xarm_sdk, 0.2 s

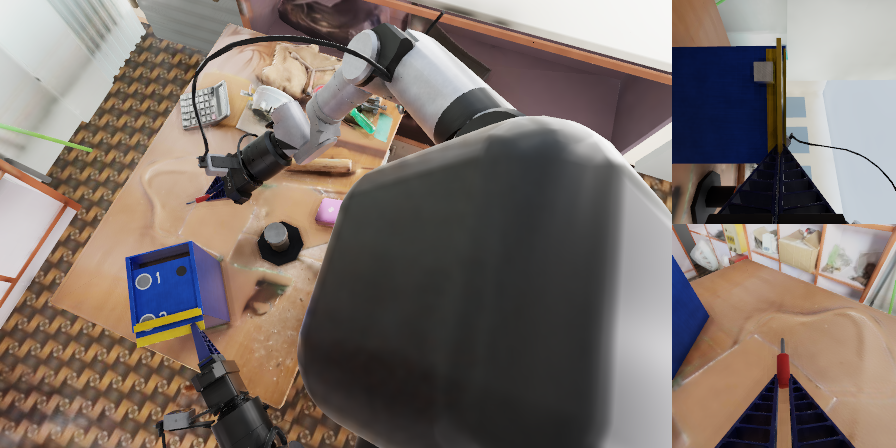R 524 -233 48, 71 52 -47, 59 -81 -1, 12. L 386 52 179, 79 -62 0, 0 0 100, 4. Camera 131 17 889, 9 -31 -95, -96 -29 0
right.set_servo_cartesian([524.2, -233.1, 48.2, -179.0, -62.0, 35.0])
right.set_gripper_position(101)
left.set_servo_cartesian([386.4, 51.5, 178.8, 90.3, -0.1, 52.0])
left.set_gripper_position(33)

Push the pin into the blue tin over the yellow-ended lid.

right.set_servo_cartesian([525.3, -233.3, 49.5, -179.3, -62.0, 35.2])
right.set_gripper_position(0)
left.set_servo_cartesian([386.2, 51.4, 178.7, 90.3, -0.1, 52.0])
left.set_gripper_position(0)
